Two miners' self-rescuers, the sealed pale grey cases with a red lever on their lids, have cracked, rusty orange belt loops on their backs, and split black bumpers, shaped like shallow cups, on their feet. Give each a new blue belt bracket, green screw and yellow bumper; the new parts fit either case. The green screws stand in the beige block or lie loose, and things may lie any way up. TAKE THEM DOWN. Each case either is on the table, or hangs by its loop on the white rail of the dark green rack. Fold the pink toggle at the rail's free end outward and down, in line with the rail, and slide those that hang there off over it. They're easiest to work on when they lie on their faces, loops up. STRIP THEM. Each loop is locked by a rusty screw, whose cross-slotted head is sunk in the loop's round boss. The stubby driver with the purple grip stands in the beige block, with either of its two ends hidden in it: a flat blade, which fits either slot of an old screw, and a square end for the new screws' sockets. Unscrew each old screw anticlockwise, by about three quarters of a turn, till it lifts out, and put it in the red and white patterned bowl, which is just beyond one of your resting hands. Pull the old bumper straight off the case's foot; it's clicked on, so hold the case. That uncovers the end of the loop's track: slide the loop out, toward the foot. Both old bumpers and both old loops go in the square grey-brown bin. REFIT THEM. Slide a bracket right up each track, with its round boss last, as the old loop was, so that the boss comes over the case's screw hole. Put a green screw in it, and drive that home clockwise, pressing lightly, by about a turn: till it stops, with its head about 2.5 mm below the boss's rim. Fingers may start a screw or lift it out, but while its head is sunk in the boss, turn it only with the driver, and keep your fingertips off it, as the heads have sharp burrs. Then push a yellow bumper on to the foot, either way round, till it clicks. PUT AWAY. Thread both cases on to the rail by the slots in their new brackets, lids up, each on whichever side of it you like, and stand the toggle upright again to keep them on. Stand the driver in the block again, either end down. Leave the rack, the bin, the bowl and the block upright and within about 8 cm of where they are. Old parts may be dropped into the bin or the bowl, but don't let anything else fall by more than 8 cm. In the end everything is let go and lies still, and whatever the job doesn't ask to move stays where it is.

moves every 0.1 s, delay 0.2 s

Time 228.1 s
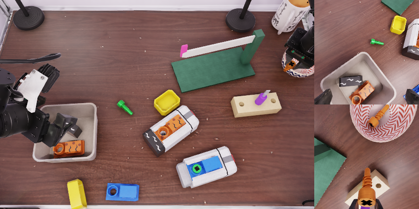C565 R597643355504599513578505438021 L443628307540576551583493445093

R539514542508498491490
R522521535508498493490
R510524524507498495490
R506528515505498496490
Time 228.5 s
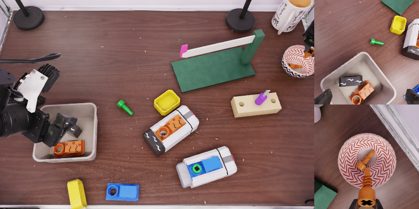C565 R612649366511598517578502438021 L443628307540576551583493445093

R506525508502499497490
R506519505501500497490
R506508507502500497490
R506504507503500497490
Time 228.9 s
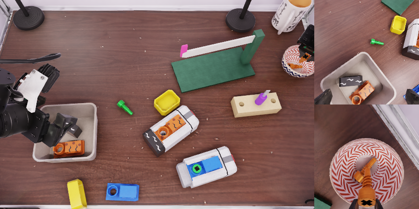C565 R612657366511598516579501439021 L443628307540576551583493445093

R506502508503500497490
R506501507502500497490
R506500507502500497490
R505500507502500497490
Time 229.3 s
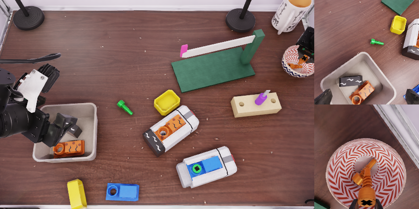C565 R612658366511598516579501438021 L443628307540576551583493445093

R505499507502500497490
R504499507502500498490
R503498505
R501497505
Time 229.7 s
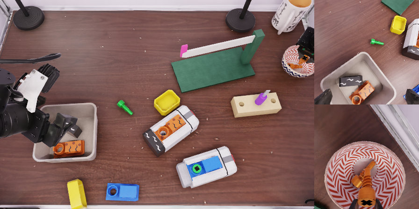C565 R613658367513598517579500438021 L443628307540576551583493445093

R501495504
R500496503
R499498501
hold
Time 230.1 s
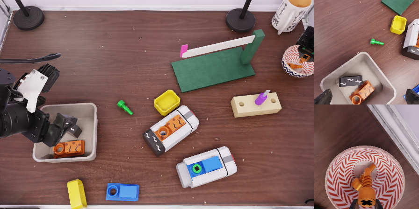C565 R614658368514597518579500438021 L443628307540576551583493445093

hold
hold
R499500499500500500540 L501482499505499500500
R499500499500500500540 L502465498510499500500
R499500499500500500540 L516455482523503490500
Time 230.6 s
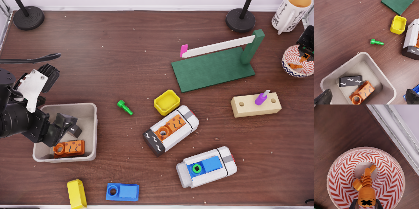C565 R614658369514597518579500438025 L443628307540576551583493445093

R499500499500500500530 L529453464534508481500
R499500496499500500526 L548462458535513473500
R499499494498500500514 L561468467531513469500
R499491491496500501500 L576471492525510469500
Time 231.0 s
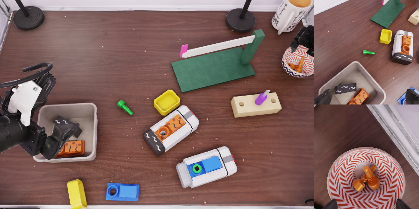C565 R614658369514597518579500438087 L451616295557555561574498432093

R498483487495500501500 L585476503521509471500
R497469487495500502500 L577487511518506473500
R495459489497500502500 L566496510517505475500
R484453484499501506500 L544513507515503477500
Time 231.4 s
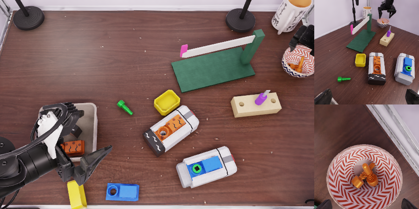C565 R614655367514598516579499438087 L476617293574532559564497423093

R474454478499502510500 L529520505514502478500
R457455462499503515500 L515538503511501481500
R446448452501504519500 L507549500509500485500
R432445441501504523500 L502555498506500490500
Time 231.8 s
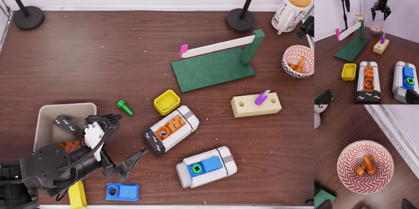C565 R611645365510598515578502437087 L487635295578522559561497421093

R426449431499505525500 L500554498505500493500
R426462432495506526500 L499538498504500495500
R427473435491506525500 L498527497503501497500
R426487446488506525500 L499505497503501497500
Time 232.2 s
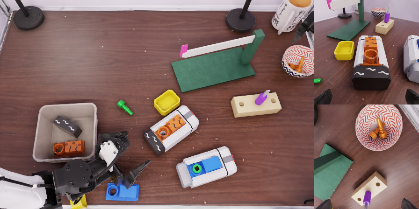C565 R593628349492598520575519436087 L486665295576528559561499421093

R425497453486507524500 L499496497503501497500
R423512460484507523500 L499493497503501498500
R422520467482507522500 L499495497
R422532475480507519500 L498496497
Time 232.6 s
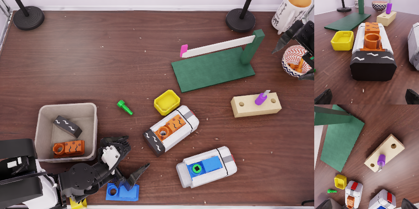C565 R572626335474596511569526432087 L486667295576527559561499421093

R421540483478507518500 L498497497
R422553485473507514500 L498497497
R423562485469506511500 L498497496
R431557484471505508500 L499498496
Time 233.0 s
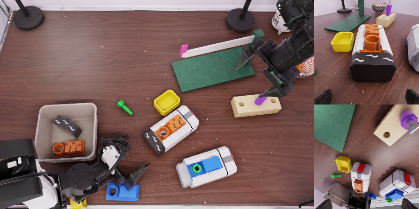C565 R550637330462592495563522426087 L486667295576526559561499421093

R438548484474504506500 L500499495
R454528489482503505500 L501499496
R465514494488502504500 L501500497500501500500
R479502494492502504500
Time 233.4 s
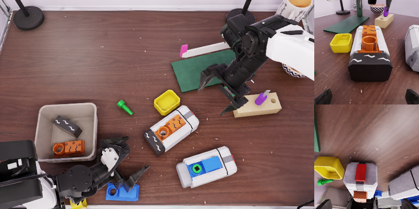C565 R532658326460588473562504422087 L486666293577525558560500420093

R487497494494502503500
R491496492494502503500
R492496492494502502500
R492496492495501503500
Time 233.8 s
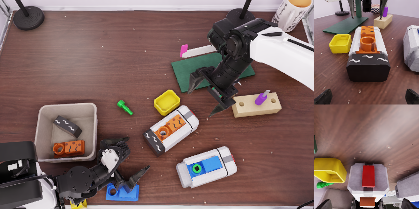C565 R529659327459587472562503421087 L486666293578525558560500420093

R492496492495501503500
R494497491495501502500
R496499493496501501500
R499500495497500500500
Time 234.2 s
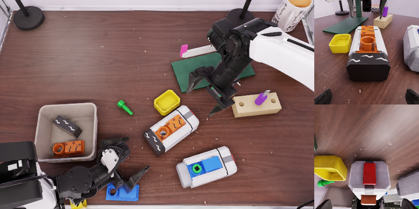C565 R527658326457585470561503421087 L486666293578525558560500420093

R501500497
R502501498
hold
hold
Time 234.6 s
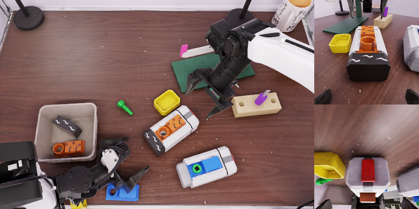C565 R526658325457584468561501421087 L486666293578525558560500420093

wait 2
R498502502501500500500 L501502503
R496505503502501501500 L503504505500499501500
R491512502 L509507509
R487519500503501502500 L517508513499500501500
R484527494 L524508518
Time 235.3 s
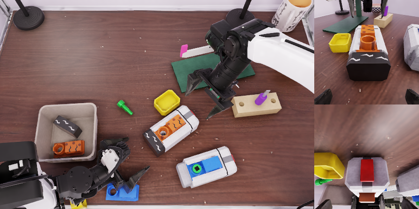C565 R526658325456584469560502420087 L486667293577526558560500420093

R485533490500501500500 L527508520
R486530490499501500500 L524508517
R489527492 L520508513500501501500
R493520493499501500500 L514505509
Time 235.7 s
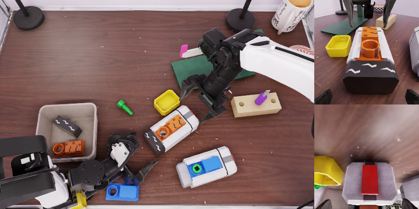C565 R522665322457584469561502421087 L493669299577525559561500421093

R497515494499501499500 L510503506
R498510497 L507502504
R500508497 L506500504
R501508497 L506500503
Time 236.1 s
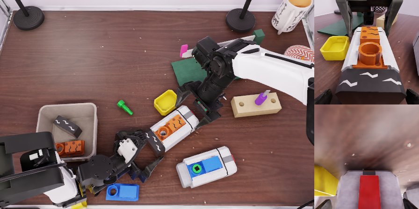C565 R520669320457584468561502421087 L495670301576526559561500421093

R501508497 L505500503
R501508497 L505500503
R501508497 L505500503
R501506497 L505500502
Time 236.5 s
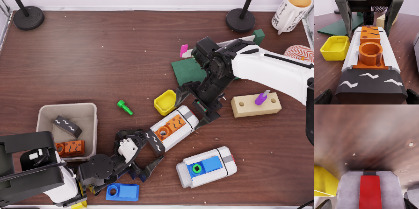C565 R520669320457584468561502421087 L496670301576526559561500421093

R501504499 L503501500
hold
hold
hold
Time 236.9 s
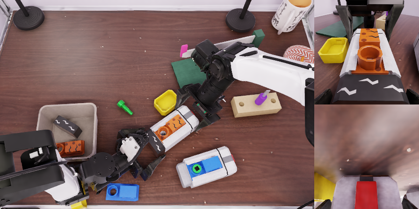C565 R520670320457584468561501421087 L497670302577526559561500420093

hold
hold
R501500500499500500460 L500499500500500499460
R501500500499500500460 L500499500500500499460
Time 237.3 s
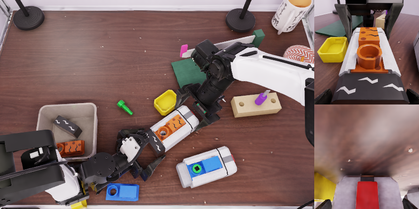C565 R520670320457584468561501421087 L497670302577526558560500420093

R500500500500500500460 L500499500500500499460
R500500500500500500460 L500499500500500499460
R500500500500500500460 L500499500500500499460
L500499501500500499460
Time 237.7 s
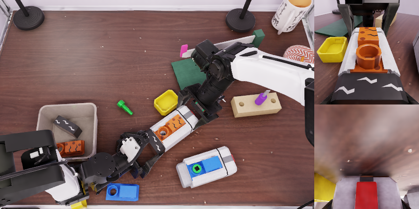C565 R520670320457584468561501420074 L497670302577526558560500420073

hold
hold
hold
hold
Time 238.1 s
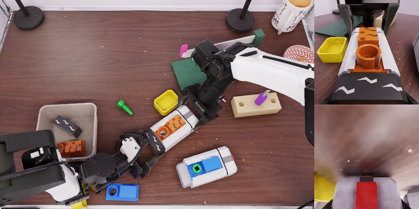C565 R520670320457584468561501420074 L497670302577526558560500420073

L500499500500500500516
L500500500500500500516
L498505499499500502516
L497511498497500505500
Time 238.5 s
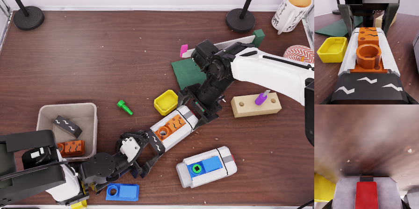C565 R520670320457584468561501420074 L497670302577526558560500420086

L493520495492500513500
L489528492487501521500
L486524491483501527500
L485512491480500528500
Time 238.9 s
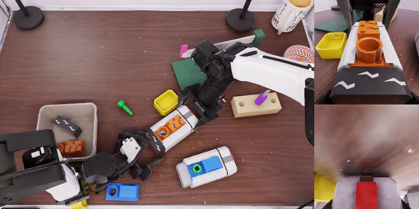C565 R520670320457584468561501420074 L495676301575535556560502420087

L485507491479500528500
L486505492479499527500
L489503493482499523500
L491501494484498520500
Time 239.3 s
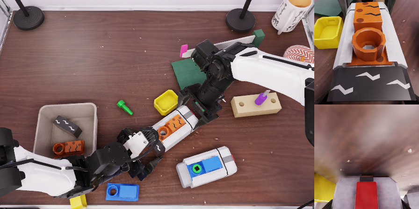C565 R520670320457584468561501420074 L495673301567556549559502419087

L495496496489498513500
L500488500494498506500
L499488500497498502500
L498488499
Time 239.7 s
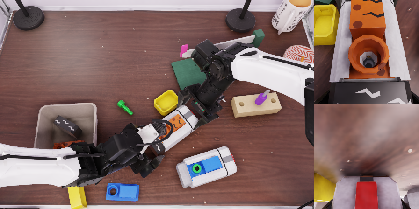C565 R520670320457584468561501420074 L496673301558570543559501419087

L498488499
L499487499
L500486499
L500486499
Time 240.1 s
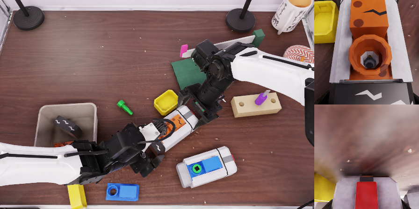C565 R520670320457584468561501420074 L496674301556571542559501419087

L501487500
L501492500
hold
L499502500
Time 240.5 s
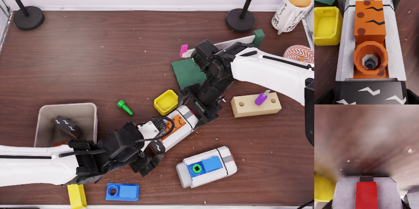C565 R520670320457584468561501420074 L496670301558570543560500420087

L499502500
hold
hold
hold
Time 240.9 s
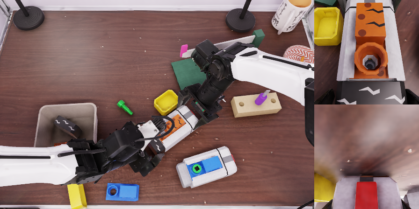C565 R520670320457584468561501420074 L496670301557570543560499420087

L500501501500500500460
L500501501500500500460
L500501500500500500460
L500501500500500500460
L500501501500500500460
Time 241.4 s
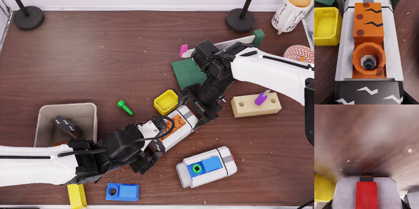C565 R520670320457584468560501420074 L496670301557570542560499420072

L500501501500500500460
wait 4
R503500502 L499500498
R506500503 L499500496
R509500505 L494501493501500499490
R512500507 L488502490
R514500509 L482503486
R516500511 L476505482500500501490
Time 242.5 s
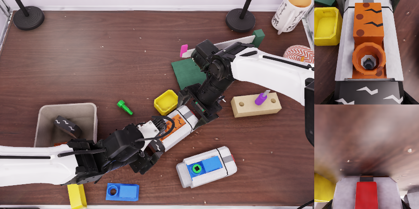C565 R520670320457584468560501420074 L496670301558569542560499420072

R514500511 L472507480499500504490
R512500511502501497490 L469510479498500506490
R509500511504501496490 L469511480497500507490
R504500508505502495490 L470511482497499507490
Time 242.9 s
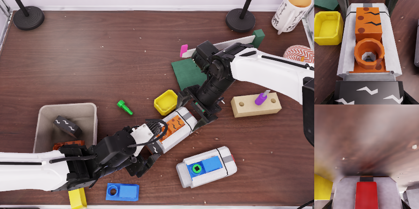C565 R519670318453581464561500421074 L493668298562566543559497419072

R503500506504502495490 L480507488498499505490
R501500504504501495490 L488502490
R503500505504502495490 L492502492
R503500506504502495490 L493502493
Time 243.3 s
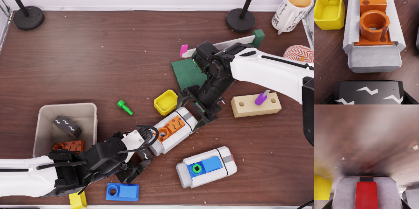C565 R519670318453581464562500421074 L487670295558569542560499420072

R503500506504502495490 L493503493
R503500506504502496490 L493503493
R503500506504502496490 L494502494
R503500506504502496490 L496501497
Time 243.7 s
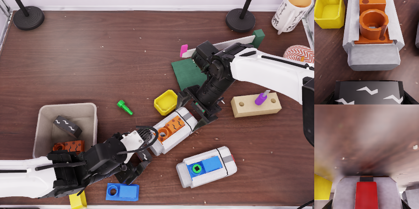C565 R519670318454581464562500421074 L487670294558570542560499420073

R503500506504502496490 L498501499
R504500506503501497490
R504500506502501498490
R503500504
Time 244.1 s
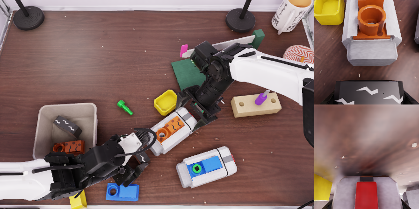C565 R519670318456583465562500421074 L485670293557571542560499420073

R502500504
R502500504
R502500504
R502500504
R502500504
R502500503
R501500502
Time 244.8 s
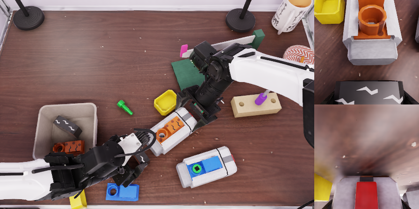C565 R519670318457584466562500421074 L485670293557571542560499420073

hold
hold
hold
hold
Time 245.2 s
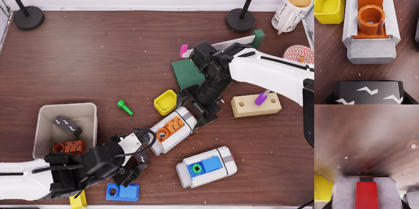C565 R519670319457584467562501421074 L485670293557571542560499420073

hold
hold
R499500498
R499500498
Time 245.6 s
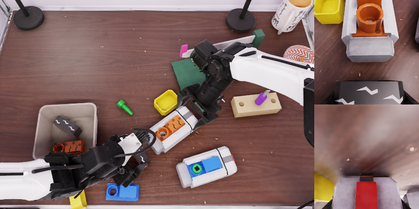C565 R520670319457584467561501421074 L485670293557571542560499420073

R498500498
R498500498 L496499498499500502490
R498500498 L491498496499500504490
R498500498 L485488494498500506490
R498500498 L480478492498500507490
R499500498 L471466498498498507490
R499500498 L464458504498496506490
R499500498 L455449516499492504490
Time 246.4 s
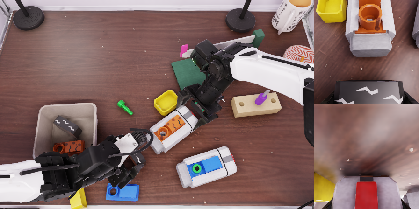C565 R520670319457584467561501421074 L481664291555572541560500420073

R499500498 L449442526499490502490
L446446533501489499490
L447454535503490498490
L443477537505489497490
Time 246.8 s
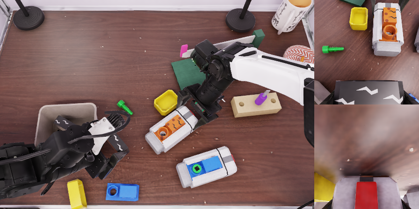C565 R520670319457584467561501421074 L468645299553569550570499428073

L441493540506489497490
L450514532504490498490
L463528523503494500490
L483530509500499501490
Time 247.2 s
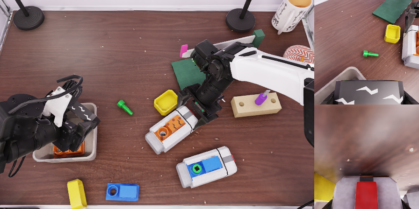C565 R520670319457584467561501421074 L447640312544563564583499444073

L493527502499502501490
L500515502
L502507503
L502501504
